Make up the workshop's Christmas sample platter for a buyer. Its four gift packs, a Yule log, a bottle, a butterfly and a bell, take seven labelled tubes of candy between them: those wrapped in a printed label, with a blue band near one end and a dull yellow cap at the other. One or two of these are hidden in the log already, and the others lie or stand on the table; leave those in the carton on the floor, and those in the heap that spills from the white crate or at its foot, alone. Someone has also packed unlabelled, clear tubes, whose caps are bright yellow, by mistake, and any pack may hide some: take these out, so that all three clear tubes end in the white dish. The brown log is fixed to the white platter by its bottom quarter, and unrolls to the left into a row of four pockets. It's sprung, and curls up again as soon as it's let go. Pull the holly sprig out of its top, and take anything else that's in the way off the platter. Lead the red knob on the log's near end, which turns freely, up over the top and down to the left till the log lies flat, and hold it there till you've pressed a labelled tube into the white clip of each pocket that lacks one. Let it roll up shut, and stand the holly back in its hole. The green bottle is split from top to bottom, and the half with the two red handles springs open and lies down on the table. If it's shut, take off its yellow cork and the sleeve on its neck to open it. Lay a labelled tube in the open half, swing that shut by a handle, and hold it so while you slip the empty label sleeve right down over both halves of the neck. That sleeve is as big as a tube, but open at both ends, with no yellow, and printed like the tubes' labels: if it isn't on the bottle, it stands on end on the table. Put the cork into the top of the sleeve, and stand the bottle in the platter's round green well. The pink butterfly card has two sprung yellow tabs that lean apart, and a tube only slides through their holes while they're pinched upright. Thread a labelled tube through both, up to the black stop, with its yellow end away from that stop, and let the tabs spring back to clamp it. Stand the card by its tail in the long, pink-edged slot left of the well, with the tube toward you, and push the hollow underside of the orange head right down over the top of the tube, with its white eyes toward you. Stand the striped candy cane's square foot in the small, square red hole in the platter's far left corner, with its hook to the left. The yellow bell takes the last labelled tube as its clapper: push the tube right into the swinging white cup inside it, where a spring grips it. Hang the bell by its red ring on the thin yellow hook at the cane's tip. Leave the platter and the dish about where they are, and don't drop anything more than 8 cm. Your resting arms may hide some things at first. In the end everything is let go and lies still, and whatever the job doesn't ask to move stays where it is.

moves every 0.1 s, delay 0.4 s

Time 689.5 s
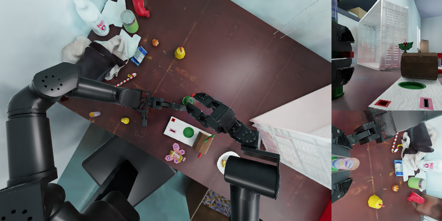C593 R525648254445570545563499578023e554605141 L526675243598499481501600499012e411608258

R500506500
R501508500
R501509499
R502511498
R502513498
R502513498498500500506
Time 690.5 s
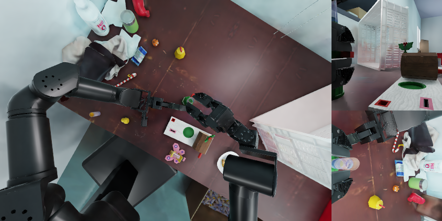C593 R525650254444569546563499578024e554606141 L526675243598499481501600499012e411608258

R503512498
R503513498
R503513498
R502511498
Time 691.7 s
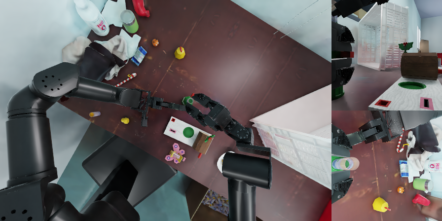C593 R526656254444570545563500578024e554607141 L526675243598498481501600500012e411608258

R501502499
hold
hold
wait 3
R500500500500500499517
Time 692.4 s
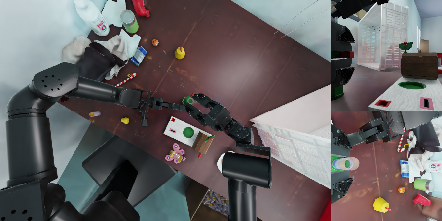C593 R526657253444570545563500578024e554606141 L526675243598498481501600500012e411608258

R500500500500500499517
R499498501500500500514
R498496502501500500506
R499496502
R499497501
hold
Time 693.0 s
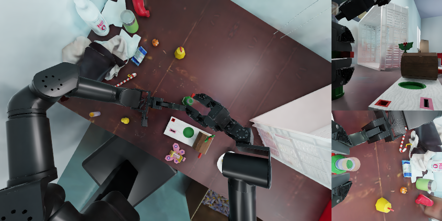C593 R527658253445571544563500578037e554606140 L526675243598498481501600500012e411608258

hold
hold
hold
hold
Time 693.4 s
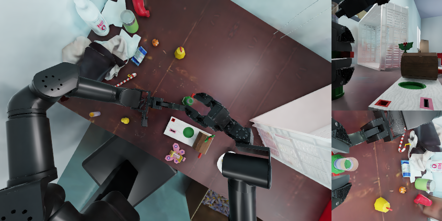C593 R526657253445571545563500578040e554606140 L526675243598498481501600500012e411608258

hold
R505490496
R509481492
R510472492
R506470493
R503472497
R501475499
R499486500
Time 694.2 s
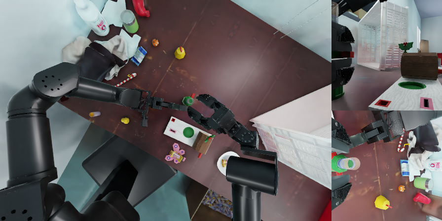C593 R528654252445571545563500577040e556605139 L526675243598498481501600500012e411608258

R499495500
hold
R499501499
R499501499
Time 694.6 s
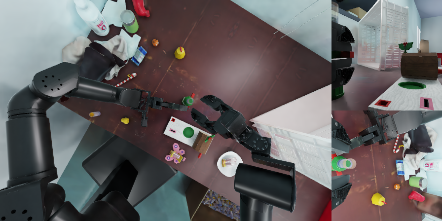C593 R530642250445570545563499577040e558599138 L526675243598498481501600499012e411608258

hold
hold
L500488499
L500477498
L502466482
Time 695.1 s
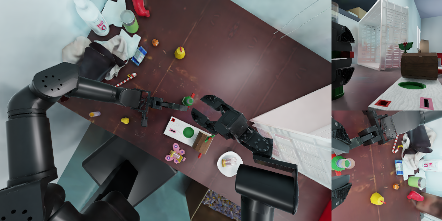C593 R530641250445570545563499578040e558599138 L526675243598498481501600499012e410607258

L505461467
L507469443499500497490
L507479432499499497490
L506489421498501497490
L505494419497502497493e522535492
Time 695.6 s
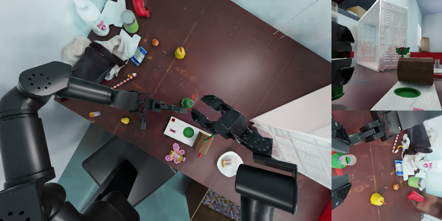C593 R530641250445570545563500578040e558599138 L526669239598501482499600500012e407605258

L503509450499499499493e517532490
L502513470498500499493
L503507491
L503498498
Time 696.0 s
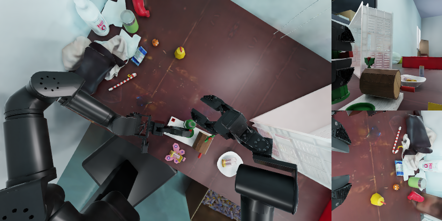C593 R530641250445570545563500578041e558599138 L528664213599500483500600500014e409609257

L503495502
L503495502
L503494502
L502494502
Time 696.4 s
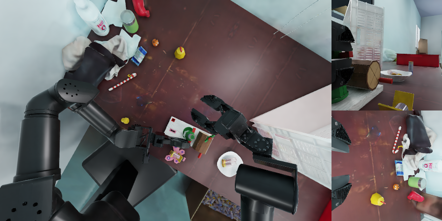C593 R530641250445570545563500578041e558599138 L528670202599500483499600498014e414618254

L502495501
L502496501
L501497500
L500498500
hold
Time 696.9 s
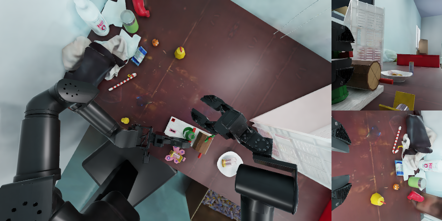C593 R530641250445570545563500578041e558599138 L529669202599500483500600498013e414618254

hold
hold
hold
L501500500501499499490
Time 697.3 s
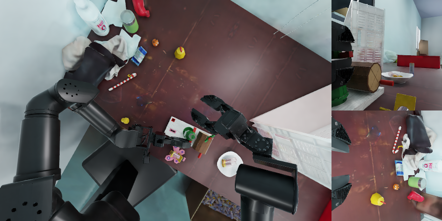C593 R530641250445570545563500578041e558599138 L529669202599499484501600498013e414618254

L502501499
L501505498
L501507500
L500506501
L500506500
L500508500
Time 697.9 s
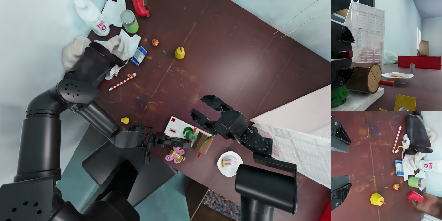C593 R530641250445570545563500578041e558599138 L529668202599498484502600499013e414619254

L500507500
L500508500
L499511501
L499510501
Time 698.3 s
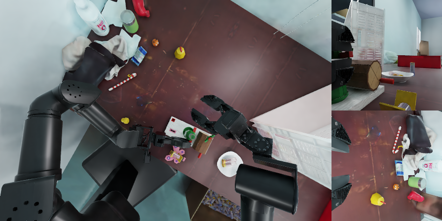C593 R530641250445570545563500578041e558599138 L530670202599498484502600499013e415620254

L499510502
L498509503501499503490
L498509503501499503490
L498509503501499503490
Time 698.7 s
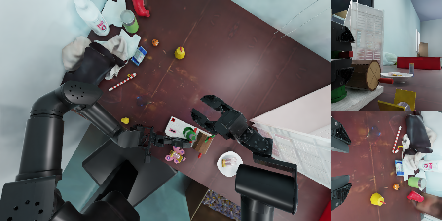C593 R530641250445570545563500578041e558599138 L530671201599496484504600499013e416621253

L498509504
L498509504
L498509504
L498509504
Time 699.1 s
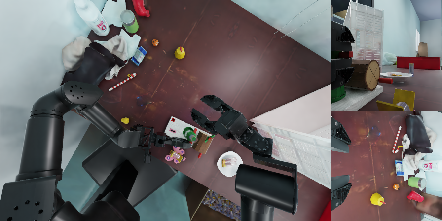C593 R530641250445570545563500578041e558599138 L530671201599496483504600499013e416621253

L500500500500500500490
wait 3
L500496500
L500490500
L500491500
L501494499
L500497499
L500497499
L500497499
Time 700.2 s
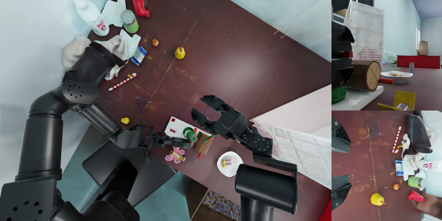C593 R530641250445570545563500578041e558599138 L530670201599498484502600499013e415620254

L501497499
L501498499
L501498500
L501498500
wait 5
L499500500505503502490
L497501500510506504490
L497502502507504503490
L499503502
L499506501
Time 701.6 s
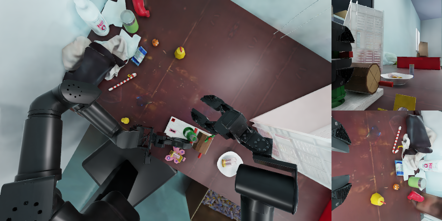C593 R530641250445570545563500578041e558599138 L530668201598497483503600500013e415619254

L499509501
L499511501
L498509500
L498508500
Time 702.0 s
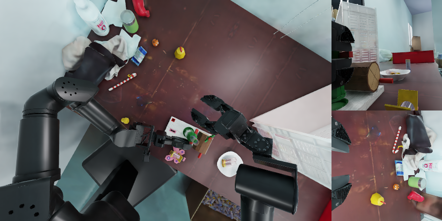C593 R530641250445570545563500578041e558599138 L530668201598501478501600507013e415616256

L499509500
L499511501
L499508501
L499505501
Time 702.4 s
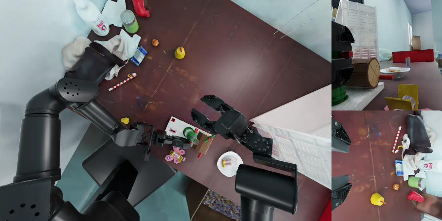C593 R530641250445570545563500578041e558599138 L530670201598501478500600507013e415617255

L499504501
L499503501
L499503500
L499503500
